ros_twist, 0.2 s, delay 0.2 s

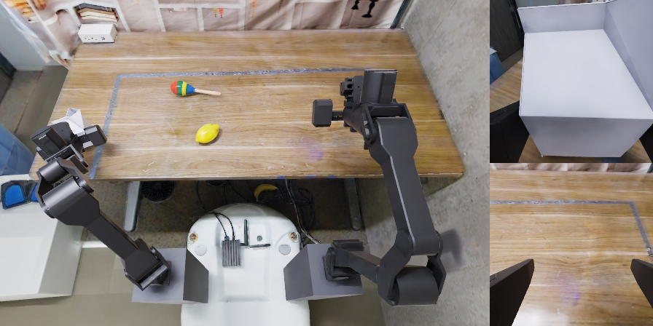R 355 -256 285, 77 -2 -63, -1 -100 2, 86. L 435 554 76, 83 33 -46, 38 -93 1, 72. Camera -94 10 848, 46 -1 -89, -3 -100 0

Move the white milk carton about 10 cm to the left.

right_twist: {linear: {x: 0.000, y: 0.000, z: 0.000}, angular: {x: 0.00, y: 0.00, z: 0.00}}
right_gripper: {position: 0.086}
left_twist: {linear: {x: -0.001, y: 0.001, z: -0.025}, angular: {x: 0.00, y: 0.00, z: 0.00}}
left_gripper: {position: 0.066}
